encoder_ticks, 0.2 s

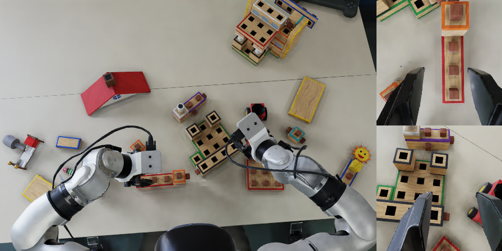R joints -42 -79 32 -28 90 47 -17, 318 -137 117, 66 35 -66, 55 -83 11, 44. L joints -59 73 -46 -29 -37 49 -58, 237 89 100, 1 -51 -86, -100 1 -2, 44. Camera 69 12 950, 31 -2 -95, -8 -100 0
1574,1154,2408,1734,3075,2582,1849,44,1377,2877,1523,1723,1628,2605,1383,44

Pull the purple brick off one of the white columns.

1574,1154,2408,1734,3075,2582,1849,44,1322,2856,1567,1793,1583,2674,1377,38
